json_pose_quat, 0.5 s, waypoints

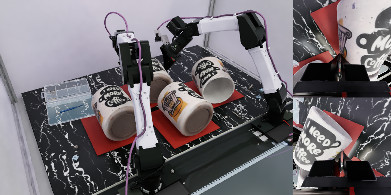R 467 -74 107, 39 47 -79, 44 -85 -29, 0. L 443 107 97, 20 -37 -91, -35 -89 28, 0. Camera -424 576 752, 69 -41 -60, -52 -85 0
{"right": {"position": [0.467, -0.074, 0.107], "rotation": [0.204, -0.930, -0.179, -0.249], "gripper": 0.000}, "left": {"position": [0.443, 0.107, 0.097], "rotation": [0.169, 0.964, -0.157, 0.133], "gripper": 0.000}}

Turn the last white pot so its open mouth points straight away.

{"right": {"position": [0.468, -0.099, 0.096], "rotation": [0.155, -0.940, -0.189, -0.238]}, "left": {"position": [0.441, 0.126, 0.095], "rotation": [0.151, 0.970, -0.154, 0.114]}}
